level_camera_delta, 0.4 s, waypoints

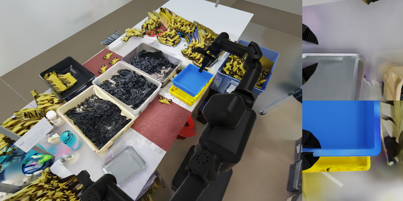R 440 1013 1021, -18 98 2, 64 10 76, 3. L -266 1043 130, 2 93 36, 71 -26 65, 32. Camera 1132, 0 82 57, 100 0 0

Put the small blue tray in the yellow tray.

R503506498502500498497 L500512505500500500499
